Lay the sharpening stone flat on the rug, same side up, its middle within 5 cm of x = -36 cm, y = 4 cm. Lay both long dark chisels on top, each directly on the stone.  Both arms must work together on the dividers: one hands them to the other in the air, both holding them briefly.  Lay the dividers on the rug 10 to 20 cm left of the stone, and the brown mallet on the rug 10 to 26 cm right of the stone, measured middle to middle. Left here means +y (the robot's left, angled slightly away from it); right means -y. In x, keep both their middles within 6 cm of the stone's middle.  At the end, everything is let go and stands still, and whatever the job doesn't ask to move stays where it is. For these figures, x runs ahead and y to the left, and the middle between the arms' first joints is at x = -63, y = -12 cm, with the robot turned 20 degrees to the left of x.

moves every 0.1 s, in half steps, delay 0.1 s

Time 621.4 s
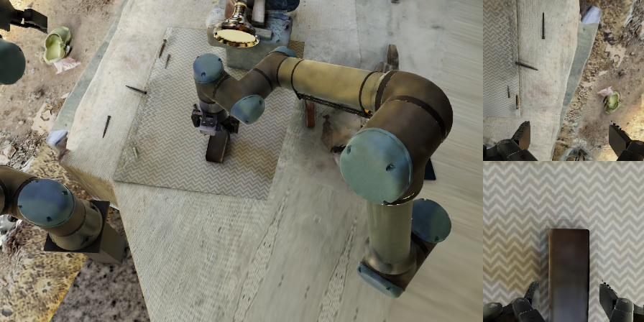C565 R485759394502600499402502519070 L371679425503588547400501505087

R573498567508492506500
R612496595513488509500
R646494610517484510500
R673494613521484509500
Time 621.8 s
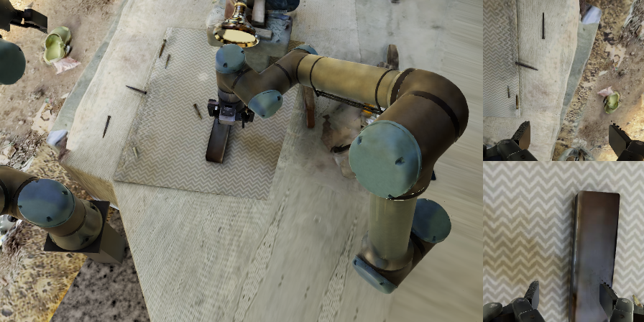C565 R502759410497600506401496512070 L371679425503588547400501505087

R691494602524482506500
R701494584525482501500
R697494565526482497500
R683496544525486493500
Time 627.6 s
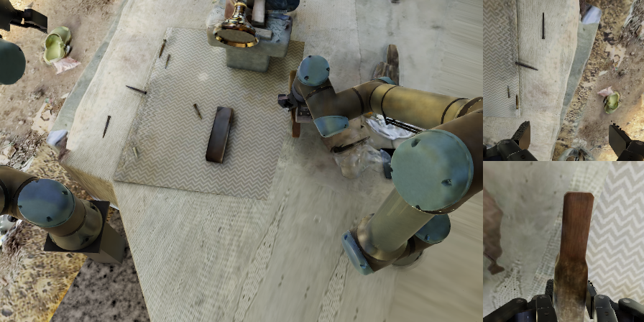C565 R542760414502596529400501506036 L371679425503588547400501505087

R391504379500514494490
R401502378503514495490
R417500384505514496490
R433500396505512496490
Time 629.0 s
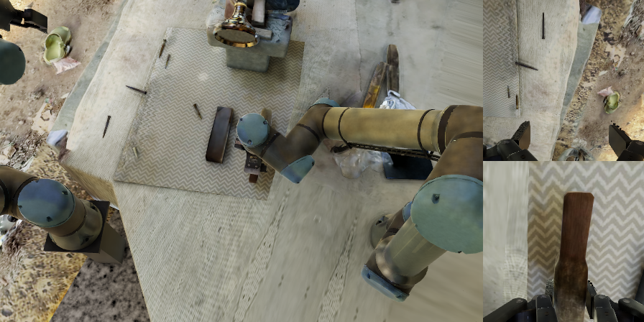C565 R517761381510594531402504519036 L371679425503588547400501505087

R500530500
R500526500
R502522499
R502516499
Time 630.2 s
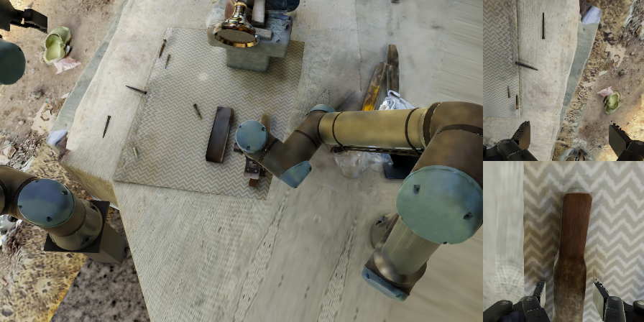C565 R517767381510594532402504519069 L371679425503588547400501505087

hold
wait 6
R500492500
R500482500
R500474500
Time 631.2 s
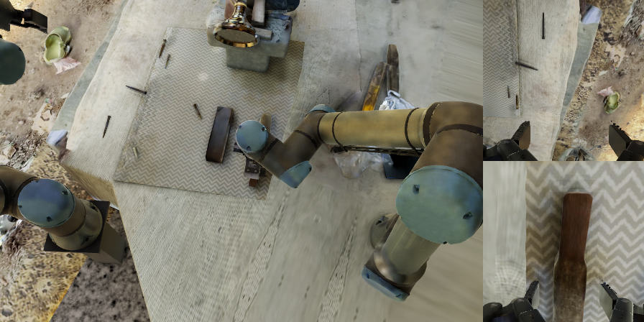C565 R518767380511594531402505519069 L371679425503588547400501505087

R499472502
R499472502
R497472503
R497472503
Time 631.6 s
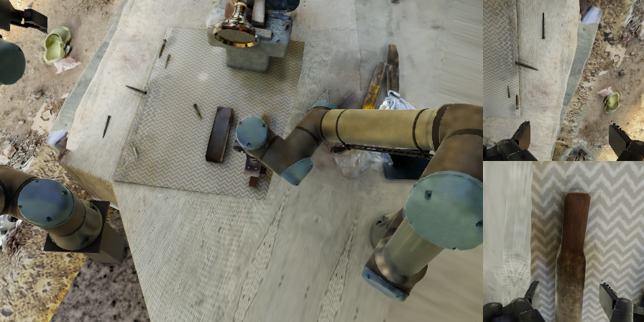C565 R518762380511594531402505519069 L371679425503588547400501505087

R499472502
R498482501
R499490502
hold
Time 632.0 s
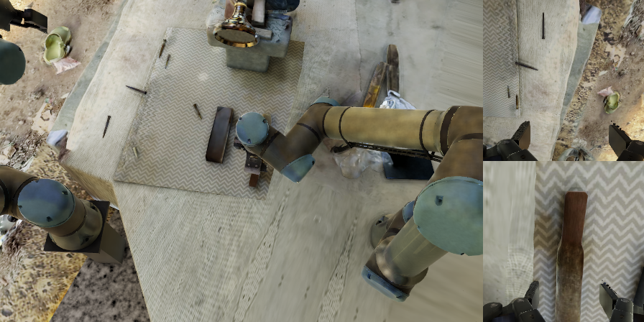C565 R517759380511594531402505519069 L371679425503588547400501505087

hold
R506498507500502500500
R528498519496508501500
R562500534491518505500
R598502545487526506500
R622504549484534509500
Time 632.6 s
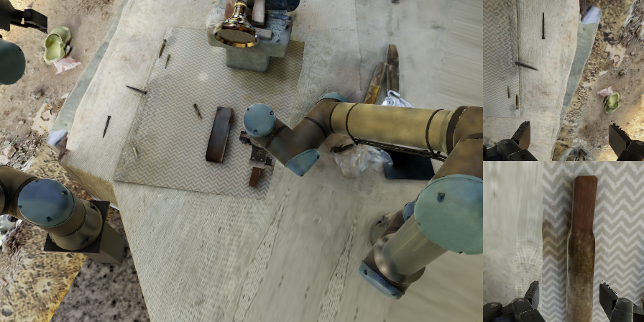C565 R527759386511596526404504528069 L371679425503588547400501505087

R640504546482540511500
R650506537479546514500
R653506525480548516500
R647508512483548519500
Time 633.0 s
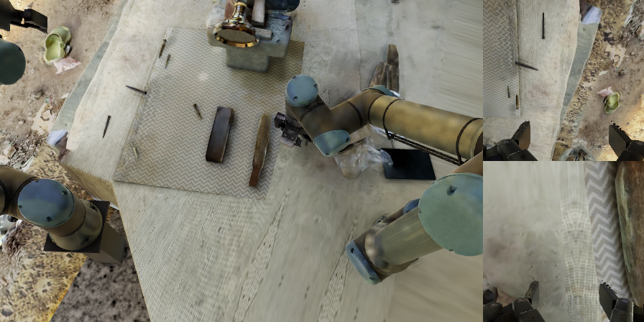C565 R553760393509599511415502552069 L371679425503588547400501505087

R635510501486548523500
R620510491488548522500
R601510488491544521500
R583510485495540518500
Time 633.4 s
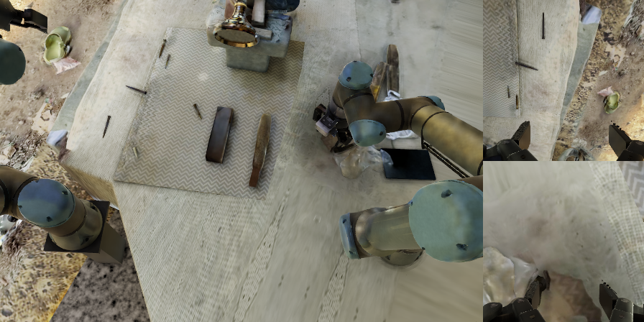C565 R576761393497600502434496575069 L371679425503588547400501505087

R565510486497532518500
R546508487498526513500
R527504492498516509500
R512502497499508504500
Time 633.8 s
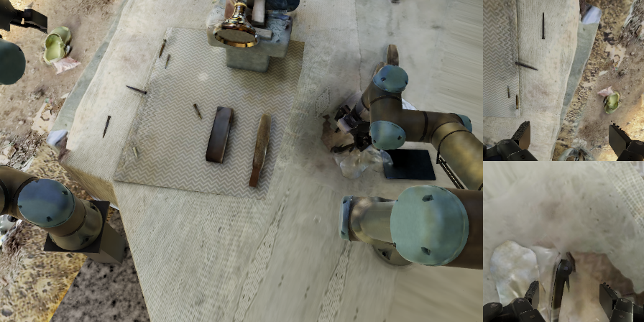C565 R585763390489599502449492586069 L371679425503588547400501505087

hold
hold
hold
hold
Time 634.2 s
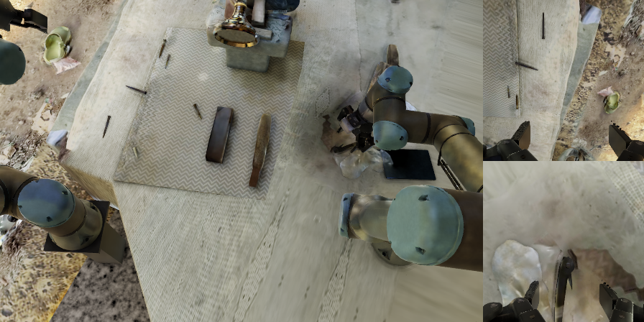C565 R586763390488599502450492586069 L371679425503588547400501505087

R496512499500498500477
R494522500500498500477
R492532500500498500478
R494532502500498500495
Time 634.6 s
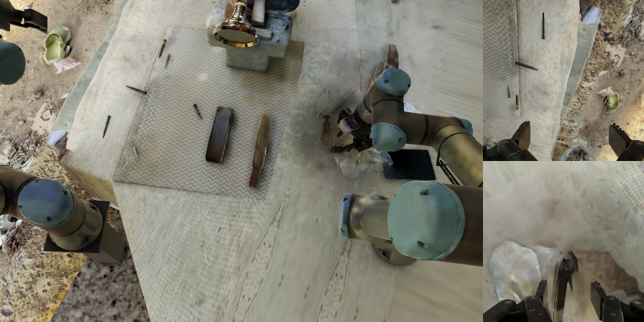C565 R585766391488599502449492586047 L371679425503588547400501505087

R494532502
R494530502
R494526500
R496520499
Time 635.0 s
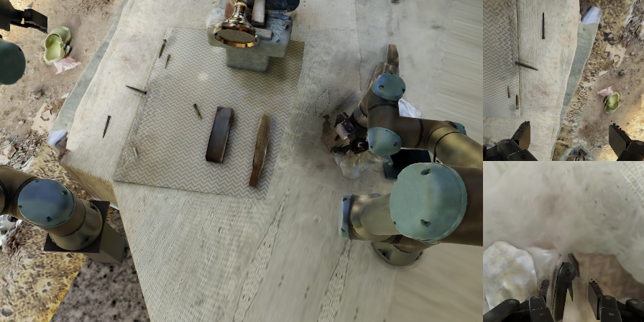C565 R584771391488599502449492585047 L371679425503588547400501505087

R498514499
R498510501
R498506501
R498504501
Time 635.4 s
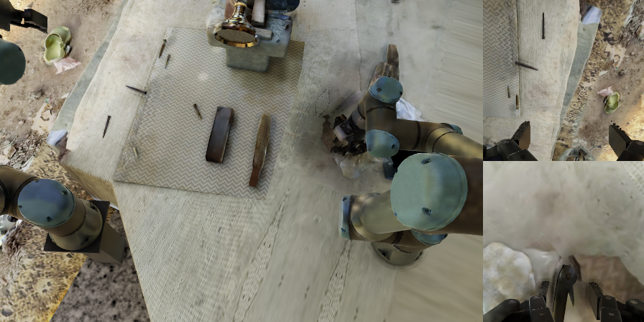C565 R584773391488599502449492585047 L371679425503588547400501505087

R499502498500500500460
R499502498500500500460
R500502500500500500460
R498500501500500500467
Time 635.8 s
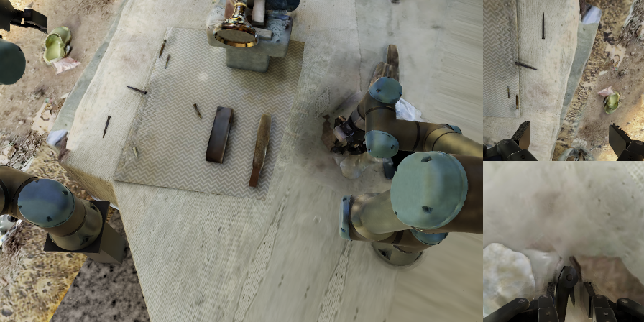C565 R584773391488599502449492585033 L371679425503588547400501505087

R498500501500500500467
R500500500500500500467
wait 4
R500490500
R500478500
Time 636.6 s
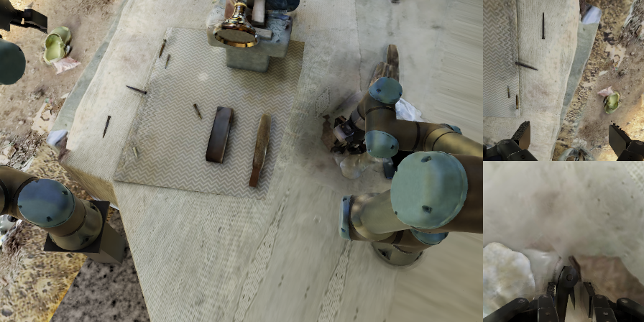C565 R584773391488599502449492585033 L371679425503588547400501505087

R501468502
R501466502
R499468502
R499466502
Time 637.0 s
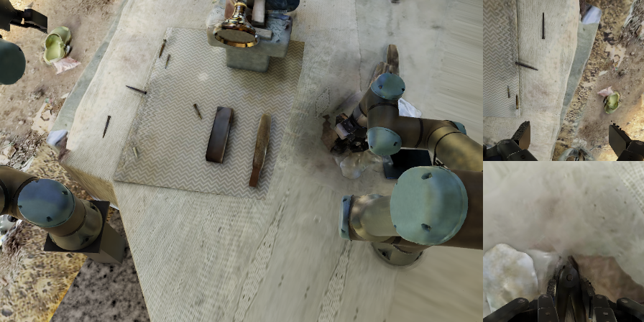C565 R584768390488599502449492585033 L371679425503588547400501505087

R499468504
R501466502
R501478502
R501488502
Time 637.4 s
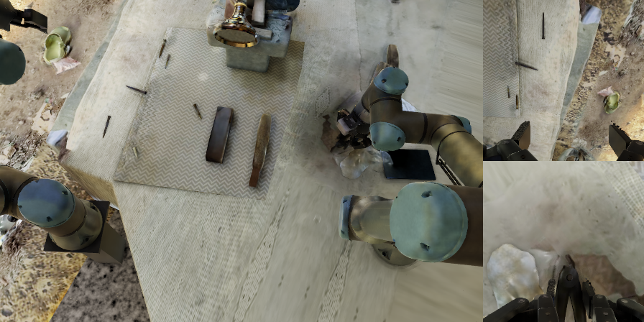C565 R584762390488599502449492585033 L371679425503588547400501505087

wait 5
R497498503500496500490
R485494506501484498490
R466486514501466498490
R447478519503448497490
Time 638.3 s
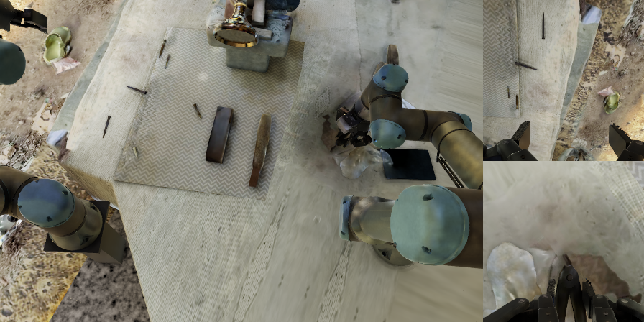C565 R581761392488599502441492580033 L371679425503588547400501505087

R430474524503434497490
R411470525505420495490
R394470524505410495490
R376468518505404495490
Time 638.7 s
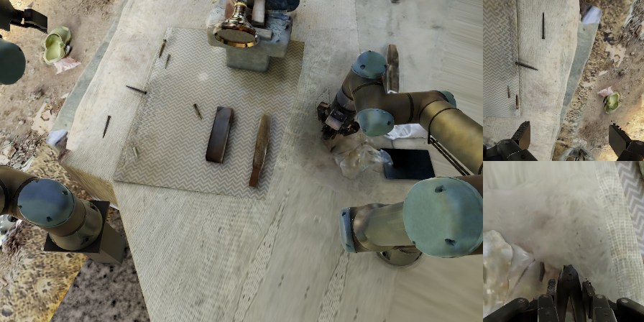C565 R566756397491600499411492544033 L371679425503588547400501505087

R361472508505400495490
R350474499507396494490
R344478486505396495490
R343480474505398495490
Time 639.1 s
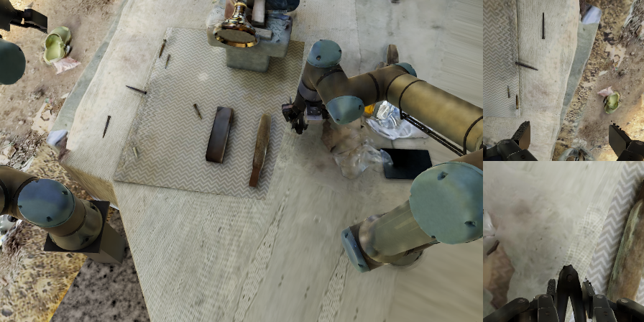C565 R540751397495600499402495480033 L371679425503588547400501505087

R348486462505406495490
R358490453505412496490
R373494449503424497490
R395494451501436498490
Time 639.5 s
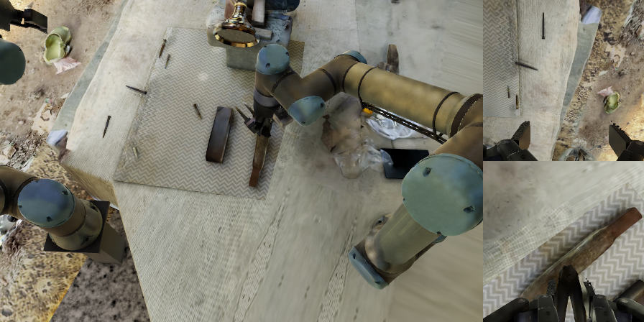C565 R514748390498600500428499430033 L371679425503588547400501505087

R422498458501452498490
R453500472501470498490
R480500487501488498490
R495500495
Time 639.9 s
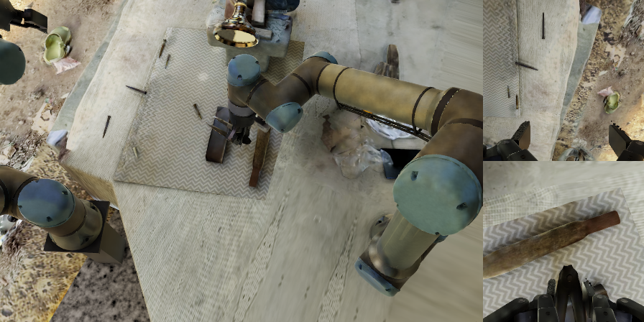C565 R503748385500600501446500416033 L371679425503588547400501505087

hold
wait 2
L507502502500504500500
L526512511498512501500
L556524522497526503500
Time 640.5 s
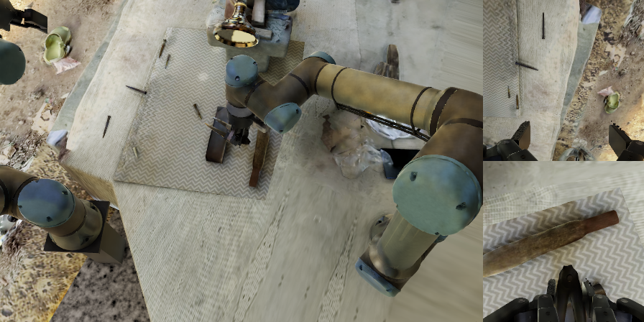C565 R503748384500600501445501416033 L372679425504588547400501508087

L588540531493540504500
L616550536491554505500
L641564535491566505500
L663574526493574504500
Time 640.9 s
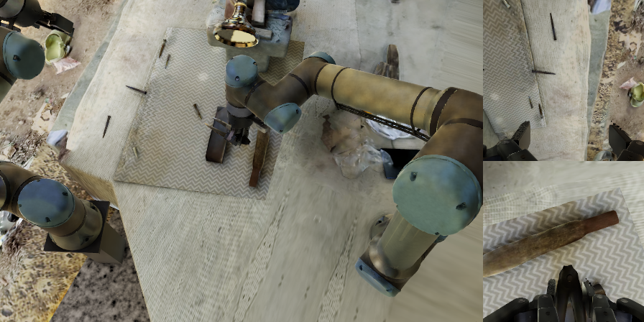C565 R503748384500600501445501416033 L391688431515591540407499538087

L679582514493582504500
L691588500493588504500
L697594484494592502500
L698600465496594499500
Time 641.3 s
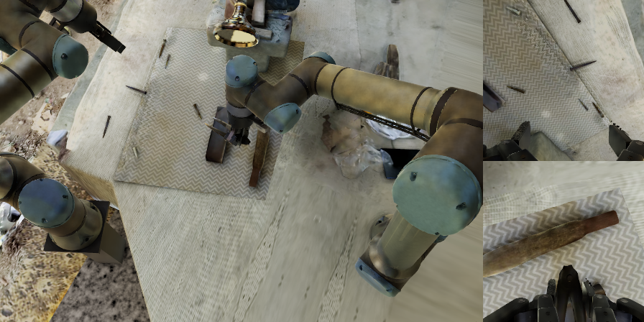C565 R503748384500600501445501416033 L425703432531592523441500580087

L694602445497594497500
L683600427498592494500
L669596415498588492500
L652592405497584490500
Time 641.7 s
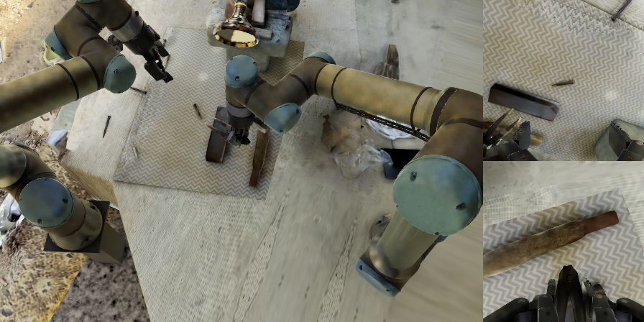C565 R503748384500600501445501416033 L459721420541591500495502600087

L632586400499578490500
L611578402499568488500
L589566410499558490500
L570554424497548490500
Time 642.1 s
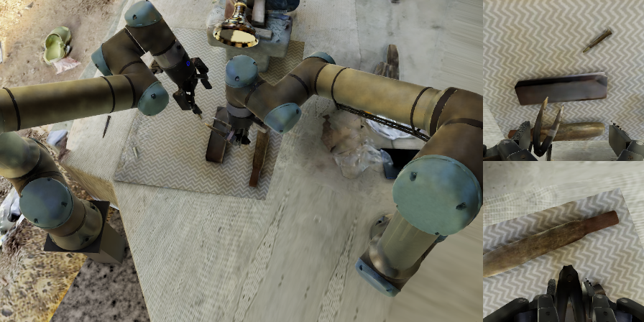C565 R503748384500600501445501416033 L481736403543588480540502592087

L548540441500536492500
L529526463498522494500
L512512482499508498500
L503504495
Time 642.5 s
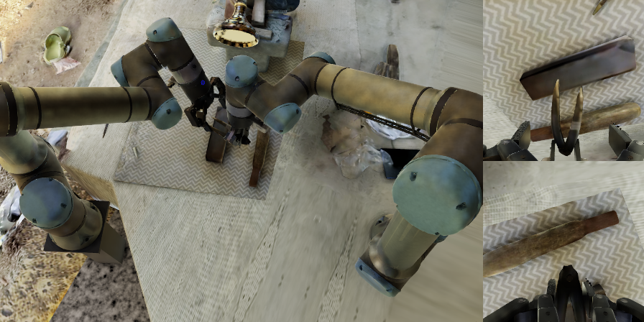C565 R503748384500600501445501416033 L488741395542586472555500584087

hold
hold
hold
L504506499500502500482
